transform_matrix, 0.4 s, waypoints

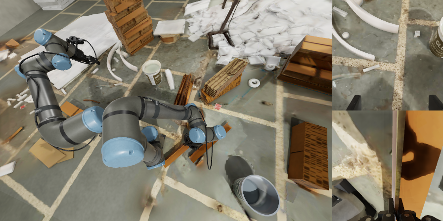R 19 -458 78, -16 54 -82, -57 -73 -37, 5. L 378 280 430, 48 -1 -88, -1 -100 1, 87. Camera -168 -474 959, 43 22 -88, 24 -96 -12
right matrix: 0.805 -0.572 -0.157 0.019 -0.413 -0.731 0.543 -0.458 -0.426 -0.372 -0.825 0.078; gripper: 0.005
left matrix: 0.879 -0.013 0.476 0.378 -0.008 -1.000 -0.012 0.280 0.476 0.007 -0.879 0.430; gripper: 0.087

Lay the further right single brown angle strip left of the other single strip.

right matrix: 0.806 -0.571 -0.159 -0.003 -0.411 -0.732 0.543 -0.443 -0.426 -0.372 -0.824 0.047; gripper: 0.000
